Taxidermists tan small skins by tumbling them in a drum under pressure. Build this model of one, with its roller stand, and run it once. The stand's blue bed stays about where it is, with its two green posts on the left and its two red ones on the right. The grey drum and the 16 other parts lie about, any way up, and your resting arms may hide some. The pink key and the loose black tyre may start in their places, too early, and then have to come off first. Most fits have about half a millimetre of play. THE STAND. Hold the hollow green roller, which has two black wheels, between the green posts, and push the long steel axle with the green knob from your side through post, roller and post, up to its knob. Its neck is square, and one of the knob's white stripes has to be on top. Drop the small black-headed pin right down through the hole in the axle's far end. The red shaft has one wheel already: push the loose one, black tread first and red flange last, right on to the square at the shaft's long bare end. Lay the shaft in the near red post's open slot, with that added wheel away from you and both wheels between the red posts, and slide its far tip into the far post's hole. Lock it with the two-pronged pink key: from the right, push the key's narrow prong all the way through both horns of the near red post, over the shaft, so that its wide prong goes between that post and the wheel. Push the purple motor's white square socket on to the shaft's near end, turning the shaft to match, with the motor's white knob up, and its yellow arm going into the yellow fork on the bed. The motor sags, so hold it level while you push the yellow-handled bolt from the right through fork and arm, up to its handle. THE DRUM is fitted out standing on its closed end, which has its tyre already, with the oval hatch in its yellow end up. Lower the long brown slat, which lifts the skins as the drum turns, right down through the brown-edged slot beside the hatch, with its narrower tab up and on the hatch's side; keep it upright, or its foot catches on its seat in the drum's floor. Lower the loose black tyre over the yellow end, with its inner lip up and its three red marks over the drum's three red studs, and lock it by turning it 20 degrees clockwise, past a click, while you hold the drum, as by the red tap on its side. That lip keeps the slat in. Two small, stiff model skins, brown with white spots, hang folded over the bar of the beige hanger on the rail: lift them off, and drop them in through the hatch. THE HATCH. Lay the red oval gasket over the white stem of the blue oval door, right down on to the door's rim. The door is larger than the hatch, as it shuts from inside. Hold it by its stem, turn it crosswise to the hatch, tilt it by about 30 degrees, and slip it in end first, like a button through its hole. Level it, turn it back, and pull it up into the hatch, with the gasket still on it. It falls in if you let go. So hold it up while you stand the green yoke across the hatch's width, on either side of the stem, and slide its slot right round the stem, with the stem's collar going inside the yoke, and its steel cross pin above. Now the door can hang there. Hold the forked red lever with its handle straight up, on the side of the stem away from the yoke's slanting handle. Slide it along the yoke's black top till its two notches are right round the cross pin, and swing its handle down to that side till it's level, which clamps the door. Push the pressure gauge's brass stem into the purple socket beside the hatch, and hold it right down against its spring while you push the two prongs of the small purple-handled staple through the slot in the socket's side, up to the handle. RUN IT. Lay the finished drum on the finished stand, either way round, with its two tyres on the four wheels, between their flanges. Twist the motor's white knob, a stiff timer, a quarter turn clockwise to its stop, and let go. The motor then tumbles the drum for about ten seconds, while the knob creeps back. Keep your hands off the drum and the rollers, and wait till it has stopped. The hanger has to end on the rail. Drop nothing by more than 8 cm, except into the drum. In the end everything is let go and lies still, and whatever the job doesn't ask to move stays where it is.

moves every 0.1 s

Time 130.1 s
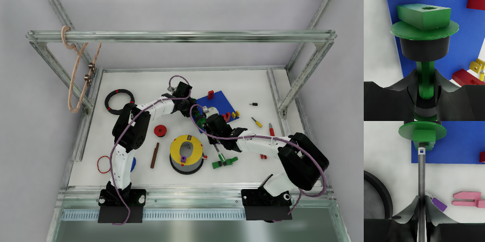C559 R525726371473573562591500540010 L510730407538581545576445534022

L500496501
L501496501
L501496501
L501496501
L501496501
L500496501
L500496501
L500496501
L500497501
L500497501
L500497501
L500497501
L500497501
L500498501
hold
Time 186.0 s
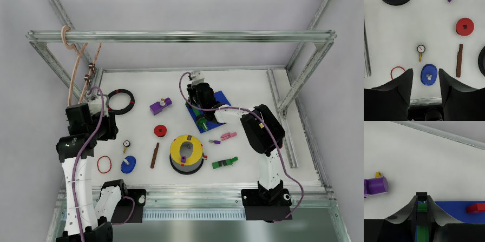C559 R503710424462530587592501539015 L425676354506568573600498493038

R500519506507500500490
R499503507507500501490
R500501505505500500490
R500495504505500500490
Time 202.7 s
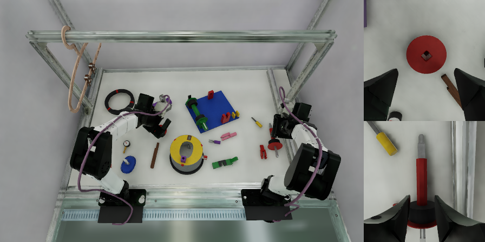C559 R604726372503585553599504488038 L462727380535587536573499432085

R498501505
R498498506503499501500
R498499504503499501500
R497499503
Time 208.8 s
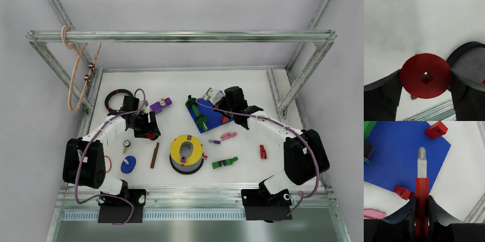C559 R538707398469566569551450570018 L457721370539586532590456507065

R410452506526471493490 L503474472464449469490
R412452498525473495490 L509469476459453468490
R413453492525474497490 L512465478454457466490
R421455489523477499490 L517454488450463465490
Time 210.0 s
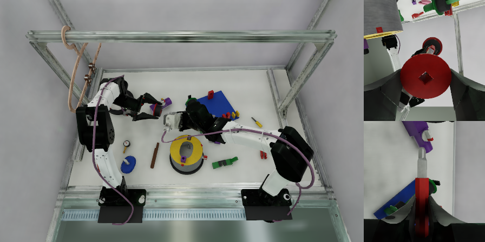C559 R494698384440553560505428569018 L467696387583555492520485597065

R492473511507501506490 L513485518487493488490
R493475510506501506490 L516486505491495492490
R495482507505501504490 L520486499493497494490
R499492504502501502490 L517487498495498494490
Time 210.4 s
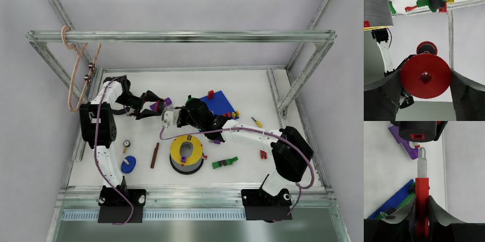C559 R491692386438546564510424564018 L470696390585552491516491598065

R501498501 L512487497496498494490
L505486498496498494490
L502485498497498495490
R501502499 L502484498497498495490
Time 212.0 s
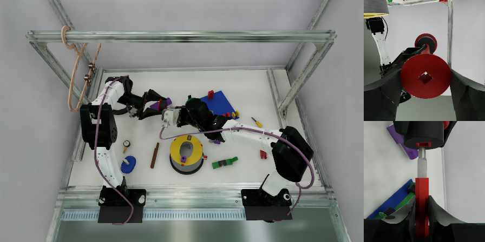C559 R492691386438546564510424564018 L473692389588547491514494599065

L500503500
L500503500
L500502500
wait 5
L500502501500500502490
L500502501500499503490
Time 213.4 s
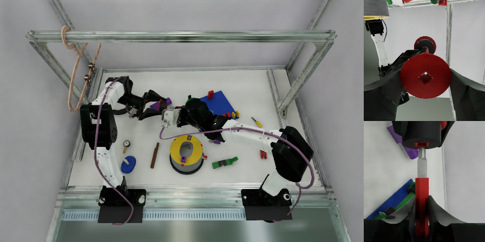C559 R492691386439546564510424564018 L473694389587548491513496599065

L506497497
L505497497
L503497498
L501497498
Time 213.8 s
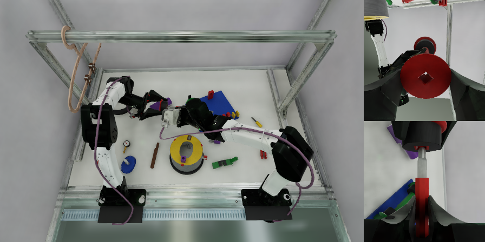C559 R492692386439546564509424564018 L473694389587548491513496599065

L501497498
L501497498
L501497498
L501498498
L502499498
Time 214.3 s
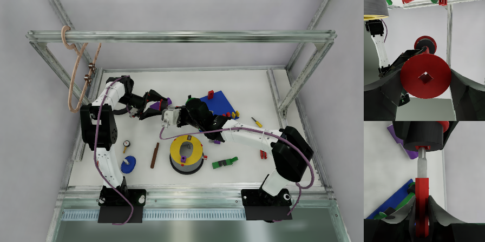C559 R492692386439546564509424564018 L474693389587549491513495599065

hold
hold
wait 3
L501499499
L504497498500501499490
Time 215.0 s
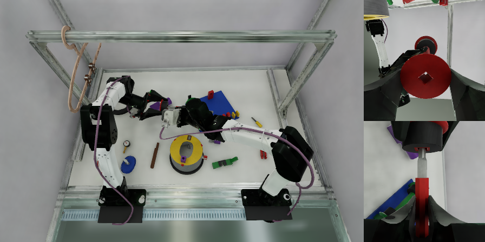C559 R492692386439546564510424564018 L474693388587549491513495599065

L506495497
L506495497501501499490
L505495498
L506496498
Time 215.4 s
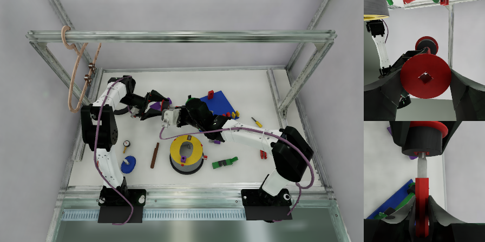C559 R491691386438546564510424564018 L475693388586549490514495599065

L508496498
L510497498
L510496498
L510497498
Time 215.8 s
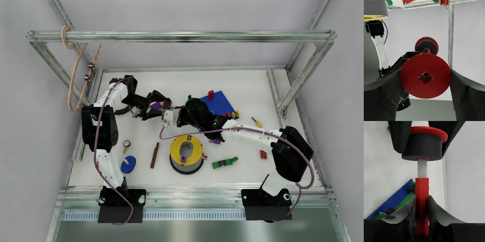C559 R492691386439546564510424564018 L477693388586550491514495599065

L511496498
L511496497
L512496497
L514496495499502498490
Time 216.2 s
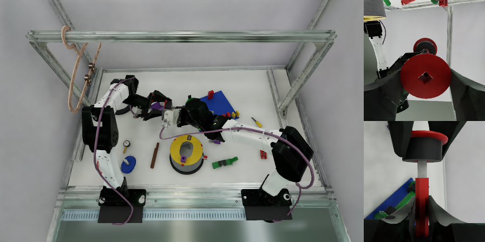C559 R492692386440547564509424564018 L478693388586550492512495599065

L515495495500502497490
R498498499 L516496495499502497490
R497497499 L518496494499503497490
R496497499 L518496494499503497490
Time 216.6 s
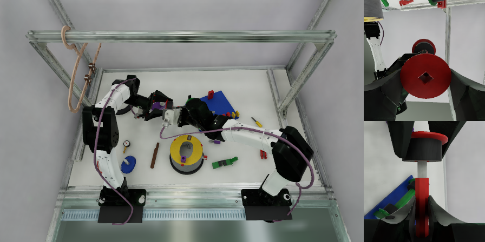C559 R493692387441548565509424565018 L480694389586551492511496599065

R495496498501498502490 L500500500500500500490
R493496498501497502490 L500500500
R493495497501497503490
R493495497501497502490
R496497498501498502490
R498498499500499501490 L500499499500502498490
R500499500500500500490 L500499499500503498490
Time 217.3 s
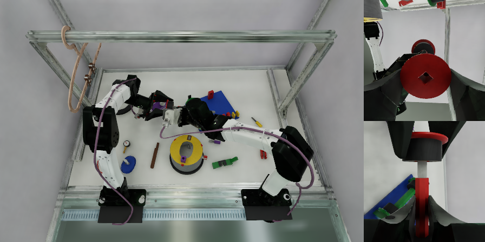C559 R494693387442548565509424565018 L480694389586551492511496599065

L500499499500504497490
L501499500500505495490
R502500501 L502499501500506494490
R503501501 L502500500499506494490
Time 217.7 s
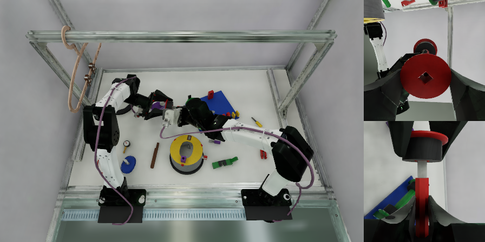C559 R493692387441548565510424565018 L479694389586550490514494599065

R502501501 L502500500498504494490
R502501501 L502500500498503495490
R502501501 L502500500497501495490
R503501501 L502500500497501496490
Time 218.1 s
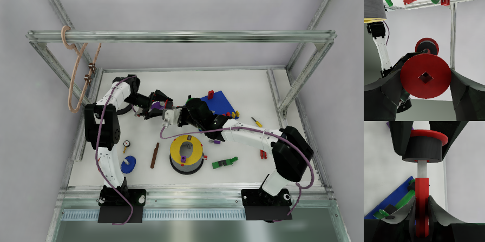C559 R493692387440548564509424565018 L479694389587549488517493598065

R503501501 L503500500497501496490
R503500501 L502499501498500497490
R502500501 L502499501
L501498500
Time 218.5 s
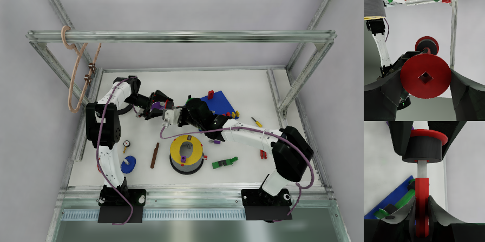C559 R493692387441548565509424565018 L480694389588546487517495598065

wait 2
R499499500 L503498499
R498498499500499501490 L506498498500501499490
R496497499 L509498497
R495497498500498502490 L511498495
R495497499 L511498495
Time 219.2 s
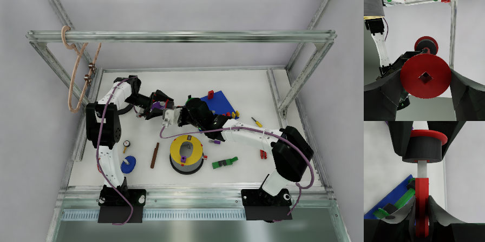C559 R494692387442548566510424564018 L480694389588546487517495598065

R493496498500497502490 L512498493500503498490
R491495497500496503490 L514497492500505497490
R489494497501495504490 L516496490500506496490
R488493496501495504490 L518495489500507495490
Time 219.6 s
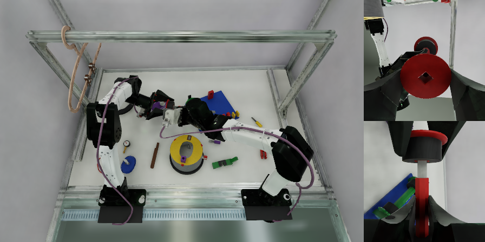C559 R494693387443549566510424564018 L481695389588546487517495598065

R486492496501494505490 L520494488500507497490
R484490495501494506490 L522493487500507498490
R482489495501493507490 L524492486501507499490
R481489494501492507490 L526493485501507500490
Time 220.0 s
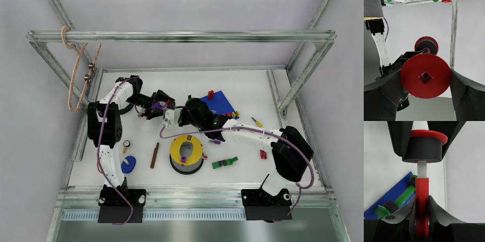C559 R495693388444549567510424564018 L482695389588545486518495598065

R480488494501492507490 L525493485501507500490
R476486493502490509490 L524493486501504501490
R472482493502489511490 L521492488502501501490
R472482493502489511490 L521492488503502501490
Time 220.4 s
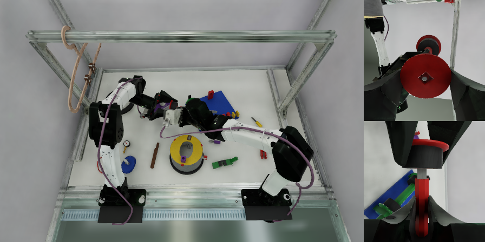C559 R496694387445551567509424565018 L485695388588545485518498598065

R472482493502489511490 L518491489503500499490
R472481493503489511490 L516490491504499498490
R471481493503489511490 L515489490503500495490
R471481493503489511490 L514488491503501492490
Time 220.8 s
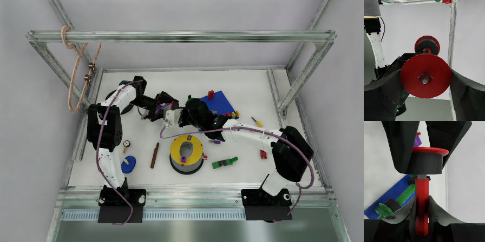C559 R496694387445551566509425565018 L486695388588545487515499599065

R472481494503490511490 L513488491503505492490
R472481494503490511490 L512487490503508492490
R471481494503490511490 L512488489503510495490
R471481494503490511490 L512489489504512497490
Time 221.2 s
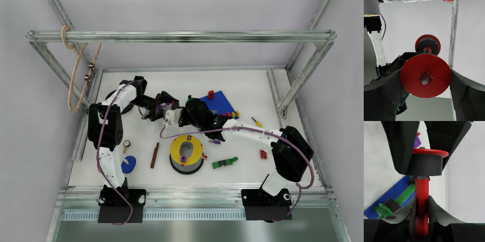C559 R496694387445550567509424565018 L486695388589544485517498599065

R471482494503489511490 L512491488504509499490
R471483493502489510490 L512493488504507501490
R471484492502488510490 L513495488504503502490
R470484492502488510490 L513495489504500502490
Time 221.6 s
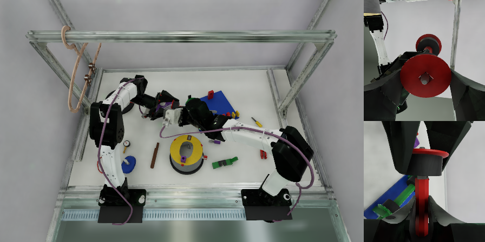C559 R496693388445550567510424564018 L486694388588544484518498598065

R470484492502488510490 L514494490504499500490
R470484493502488510490 L514493490503498498490
R471483493502489509490 L513492491503501496490
R471483494503490509490 L512490491503503494490
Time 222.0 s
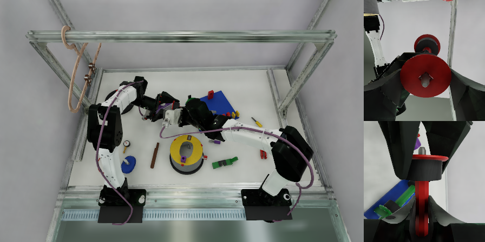C559 R495694387444550566509424565018 L487695388589544487515499599065

R471482494503490509490 L512490491503506496490
R471482494503490510490 L512491490504507498490
R471482494503490509490 L512491490504507498490
R471483494502490509490 L512492490503506498490
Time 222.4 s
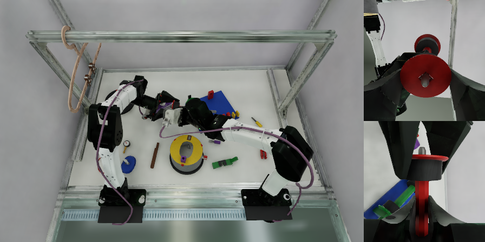C559 R495693388444549567510424564018 L487694388589544487516497599065

R471484493502489509490 L512493489503506498490
R471485493502489509490 L512494489503506498490
R471485493502489509490 L512494489503506498490
R471485493502489509490 L512494489503506498490
R471485493502489509490 L512494489503506498490
R471485493502489509490 L512494489503506498490
R476488494502491508490 L509496491502504498490
R481490495501493506490 L506497494501503499490
R481490495501493506490 L507497494501503499490
R484492496501494505490 L505498495
R487493497501495504490 L503499497501501500490
R490495498501496503490 L501500498
R492496498500497502490 L501500498
R495497499500498502490 L502500498
R498498499500499501490 L502500498
R499499500 L502499498
L502500498
L502500498
L501500498
L502499498
L501500498
L501500498
L501500498
L501500498
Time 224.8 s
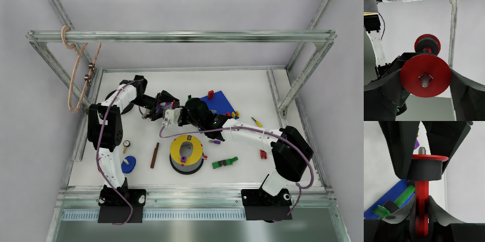C559 R495693388444549567510424564018 L487694388589544487516497599065

L501500498500501500525
L501500498500501500525
L501500499500500500522
L496502504
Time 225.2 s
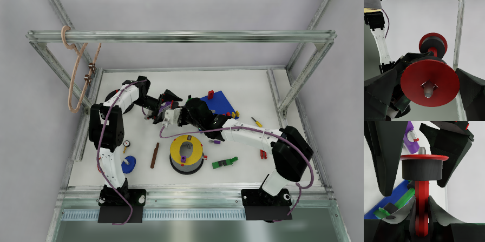C559 R494692387442549565510425565018 L490693385589542483520497598088

R503500501 L493503507500497502500
R503501501 L492503507500497502500
R503501501 L493503507500497502500
R503501501 L496503505
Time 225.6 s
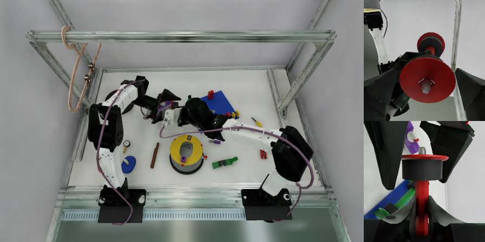C559 R494692387442549565510425565018 L488693386589542485518497598088

R503501501 L499503503
R502501500 L496497499498500502500
R502501500 L492491495496501502500
L487485495496501502500
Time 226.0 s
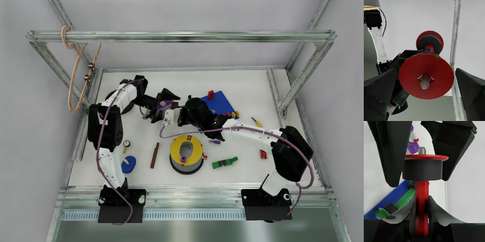C559 R494692387442549565510425565018 L487691387589542485517499599088

R502501500 L483482496497501502500
R502501500 L480484496501502503500
L479486495505503504500
L469488487518506508500
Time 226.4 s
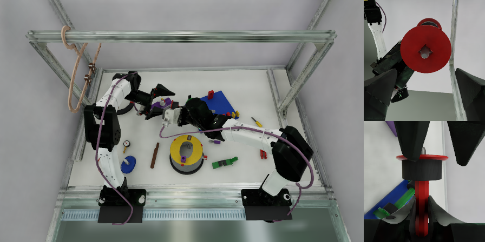C559 R494692387442549566510424565018 L481685388589544487517496598088

L460489479530508512500
L447485464543510518500
L439478452552513522500
L438482444555516527500
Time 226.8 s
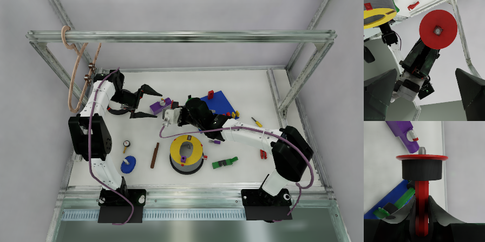C559 R494692387442549566510424565018 L466679380581558503524462589088

L439491444554518531500
L445507449549520536500
L448515456546521539500
L451518466543522543500
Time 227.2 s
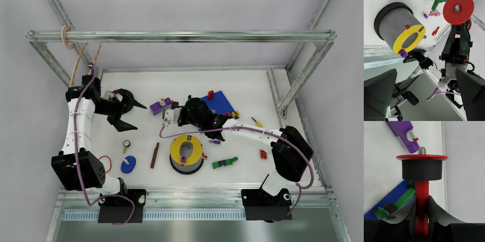C559 R494692387442549566510424565018 L450675364562574526550437559088

L451518475543522545500
L451515486542521548500
L451512494540521550500
L451505501538519551500
